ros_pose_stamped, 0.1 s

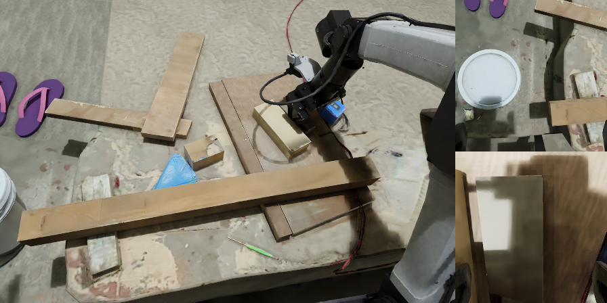R 453 -298 58, 18 6 -98, 42 -91 2, 86. L 270 351 316, 46 -1 -89, 0 -100 2, 98. Camera 54 -4 559, 50 -14 -85, -14 -99 8
right_pose: {position: {x: 0.4531, y: -0.2975, z: 0.0578}, orientation: {x: -0.972, y: -0.216, z: -0.095, w: 0.011}}
right_gripper: {position: 0.0856}
left_pose: {position: {x: 0.2705, y: 0.3509, z: 0.3161}, orientation: {x: 0.971, y: 0.002, z: 0.238, w: 0.008}}
left_gripper: {position: 0.0982}

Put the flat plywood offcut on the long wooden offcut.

right_pose: {position: {x: 0.4495, y: -0.2894, z: 0.0578}, orientation: {x: -0.971, y: -0.220, z: -0.090, w: 0.023}}
right_gripper: {position: 0.0877}
left_pose: {position: {x: 0.2704, y: 0.3509, z: 0.3162}, orientation: {x: 0.971, y: 0.002, z: 0.239, w: 0.008}}
